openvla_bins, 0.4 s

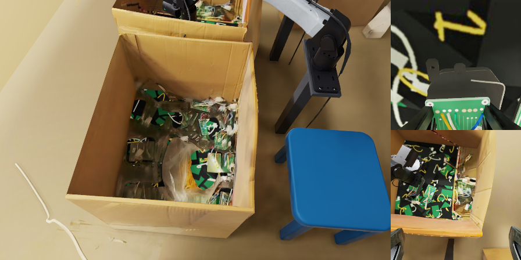R 140 -759 706, -47 38 80, 8 -88 47, 98. L -22 -343 1060, 1 45 89, 47 -79 39, 44. Camera 1014, 0 -45 -89

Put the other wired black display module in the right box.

128 128 128 128 128 128 255 128 128 128 128 128 128 98
